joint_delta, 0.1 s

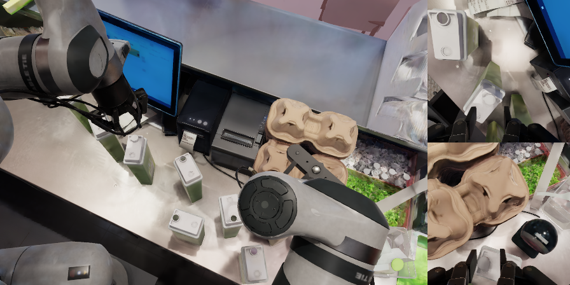R joints 102 -36 -51 -150 -59 113 111, 340 -56 251, 37 -19 -91, -42 -91 2, 34. L joints 30 -25 -15 -149 -15 117 -32, 358 368 254, -8 -14 -99, 82 -57 1, 40. Camera 105 27 906, 41 18 -89, 41 -91 0

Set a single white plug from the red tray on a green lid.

R398403565427445445506500 L479441494483530501556499
